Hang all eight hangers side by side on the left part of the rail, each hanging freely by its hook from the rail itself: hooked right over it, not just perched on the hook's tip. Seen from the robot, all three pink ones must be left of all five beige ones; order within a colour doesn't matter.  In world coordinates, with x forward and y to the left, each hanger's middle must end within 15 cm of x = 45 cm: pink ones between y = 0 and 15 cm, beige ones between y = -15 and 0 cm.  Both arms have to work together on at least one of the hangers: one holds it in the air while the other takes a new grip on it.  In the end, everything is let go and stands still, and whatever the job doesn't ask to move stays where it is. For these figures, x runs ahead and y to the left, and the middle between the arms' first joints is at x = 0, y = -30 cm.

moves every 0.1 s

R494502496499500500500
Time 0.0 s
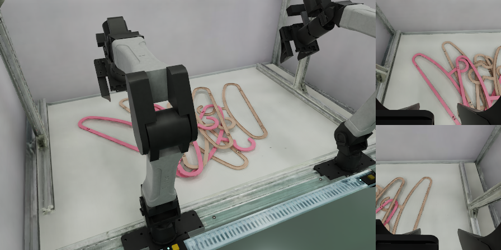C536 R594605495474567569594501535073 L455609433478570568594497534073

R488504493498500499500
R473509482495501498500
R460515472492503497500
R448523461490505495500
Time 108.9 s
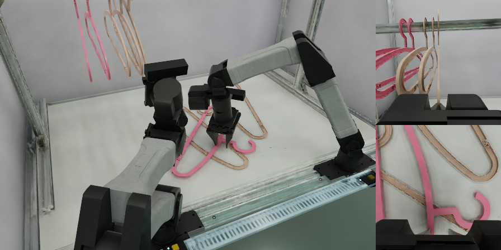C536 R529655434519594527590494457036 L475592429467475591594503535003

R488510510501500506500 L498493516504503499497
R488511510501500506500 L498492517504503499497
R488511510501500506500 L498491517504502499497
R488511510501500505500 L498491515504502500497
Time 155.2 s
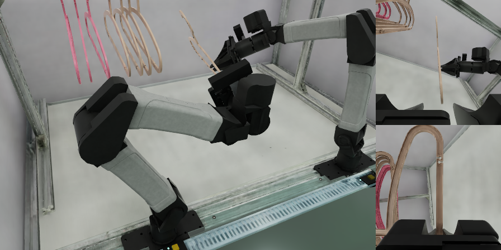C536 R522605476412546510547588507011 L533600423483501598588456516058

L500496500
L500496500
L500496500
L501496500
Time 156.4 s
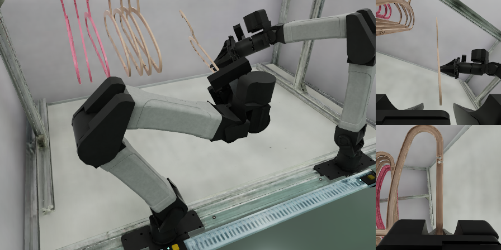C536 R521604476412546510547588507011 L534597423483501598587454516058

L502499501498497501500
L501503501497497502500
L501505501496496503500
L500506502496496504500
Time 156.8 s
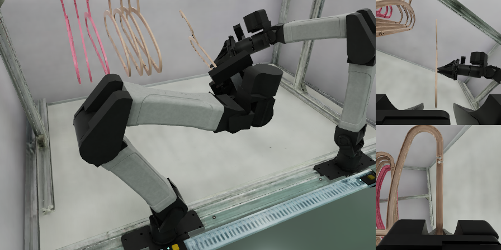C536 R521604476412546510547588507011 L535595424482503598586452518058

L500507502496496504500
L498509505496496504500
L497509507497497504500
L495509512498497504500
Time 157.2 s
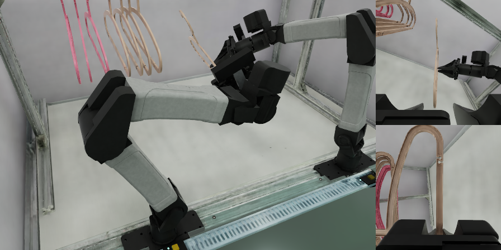C536 R521604476412546510547588507011 L535595424480505598586453520058

L494509516498498504500
L497509518498499503500
L500509517498501503500
L502509514499502503492
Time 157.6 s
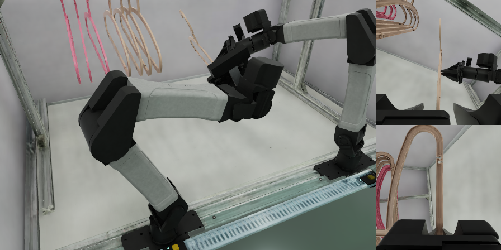C536 R521604476412546510547588507011 L532595429476506597585453524055

L503508511499502502492
L504509507499502502460
L504511505499502503460
L503511504499502504463
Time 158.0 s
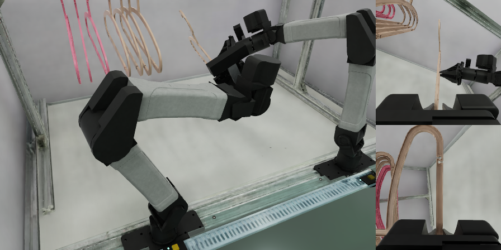C536 R521604476412546510547588507011 L532594430477506597585452523009

L503512504499501504484
L502512504498501504500
L501512503498500504500
L500510502498500503500
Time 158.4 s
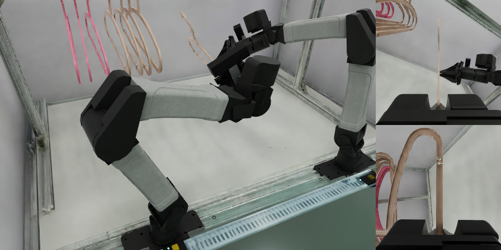C536 R522605477412547512548588508011 L533595431477505597585452522003

R500498498 L500509501498501503497
R500497497 L500507500498501503497
R500497496 L500506500498501503497
R500496496 L499505500498500503497
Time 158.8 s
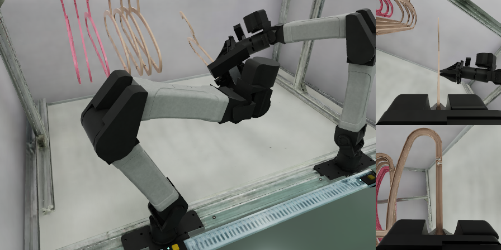C536 R522605478412547512548587509011 L533596431478505597585453522003

R500497496 L499505500498500503497
R500497496 L499504500499500503497
R499497496498499501535 L498503499
R499497496498499501535 L498503499
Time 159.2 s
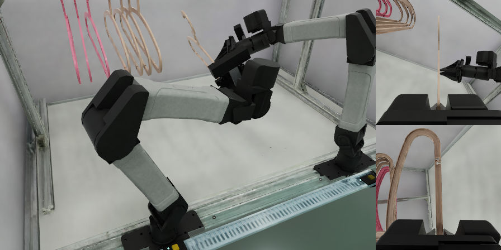C536 R522605477412546511547588507026 L533598431478506597587456522003

R499497496498499501530
R500499500501500500509 L500494499
L501489500502499495497
R500501502 L501489500503499495497
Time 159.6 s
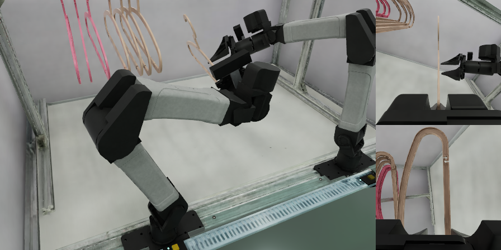C536 R522604476411546509546589506046 L533600431479508597589460523003

R500501502 L501489500503499495497
R500501502 L501489500503499495497
R504499503 L501489500503499495497
R508497504 L501489500503499495497
R521492507503502498500 L500490500503499495497
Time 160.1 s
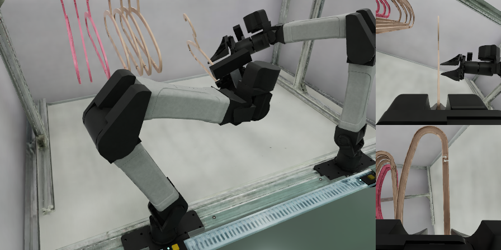C536 R522604476412546509547588506046 L533599431479507597588459523003

R534487509503502498500 L500492500502499496497
R553484514509503494500 L498494499
R566483516515504490500 L497494498501500500497
R576491515523505482500 L491495494502501506497
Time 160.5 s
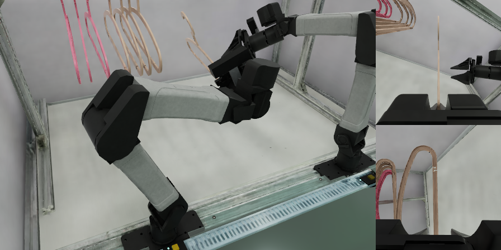C536 R533601481414549515551586509046 L533597431478506597587456523003

R581501514528506474500 L486495491502502512497
R586512517532507467493 L476496485503504521497
R590518520533508462493 L470500481503505529497
R594521523532509458492 L465499480504504533497
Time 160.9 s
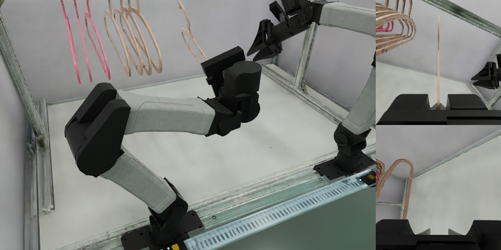C536 R556599486428559537569566529035 L526594428479500598591464519003

R597522524531509455500 L463495481506503534497
R593523521526508456495 L458489486509498532497
R589525519522508457500 L453485489512495530497
R571524513514507465500 L453482496513491525497
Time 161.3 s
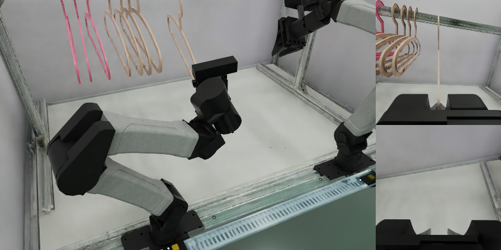C536 R583600494458564564590522538032 L509593423477486596597489521003

R555521509509505472500 L452480501513489521497
R536517504505503481500 L463482506511492516497
R524515501502503487500 L475489509507497513497
R517513499500502492500 L490498509503501512497
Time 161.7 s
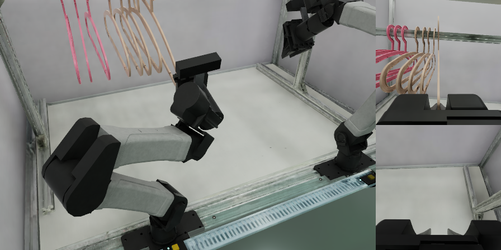C536 R591602496469565569593505537032 L494585424465472590594492534003

R514511498499502494500 L501506510500504511497
R512511498499502495500 L509512510497505511497
R512511497499503496500 L510514509496505510497
R510510498498502497500 L509515507495504510497
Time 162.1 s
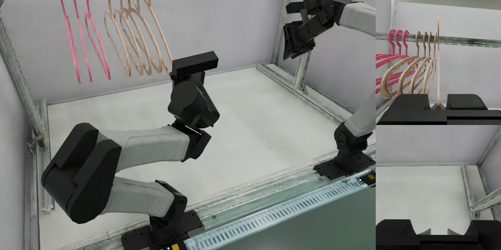C536 R593603495472566569593502536032 L493584425467469589594493533003

R507506499 L509515507495503509497
R503502500 L508515506495503509497
L507515506495503509497
R499502499 L506514505496502508497
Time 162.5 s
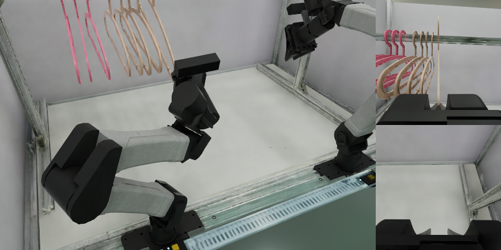C536 R594604496473567570594501535032 L494585426470469590595497531003

R499502499 L505512504496502506497
L503506502498501503497
L501502501
hold
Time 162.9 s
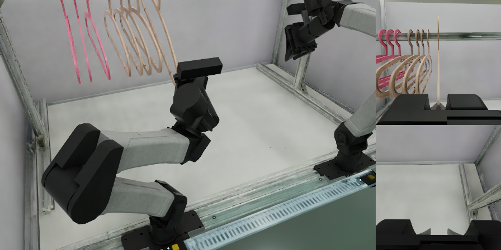C536 R594604496473567569594501535032 L495587426472470591595501530003

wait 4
L498500500
L496501501
L493503503501499500497
L492505506
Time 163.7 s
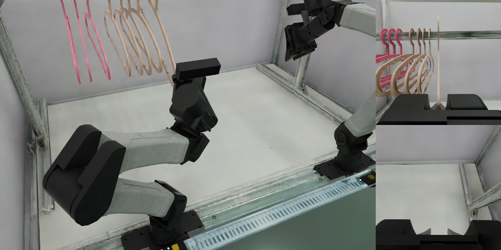C536 R594604495473567569594501535032 L493588427470470591595502532003

L491506508501499501497
L491504509
L494503510
L496502511
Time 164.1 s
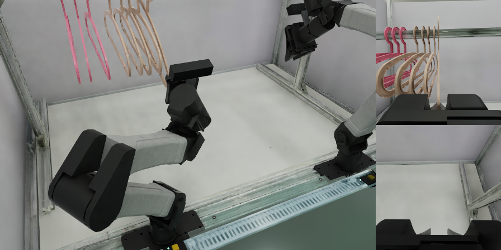C536 R594604495473567569594501535032 L488589430467469589594502535003

L499503513500503500497
L500502514500503500497
L501501515500503500497
L501498515501503499497
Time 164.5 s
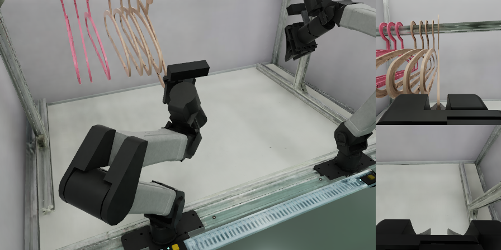C536 R594604495473567569594501535032 L486592434468471590594504535003

L500495516502503499497
L498491517503503499497
L499487516503502498497
L500483515505503498497
